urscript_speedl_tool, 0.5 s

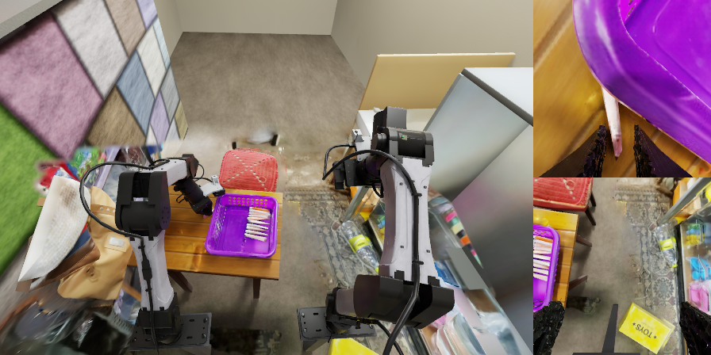R 236 503 413, -2 90 43, 100 1 4, 94. L -214 794 500, 29 96 -4, 53 -20 -83, 24. Camera 810, 1 76 64, 100 -1 0

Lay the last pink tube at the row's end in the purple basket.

speedl(in_tool([0.000, 0.000, 0.000, 0.00, 0.00, 0.00]), a=5) # right
rq_move(0) # right
speedl(in_tool([-0.004, -0.009, 0.022, 0.01, 0.01, 0.00]), a=5) # left
rq_move(185) # left
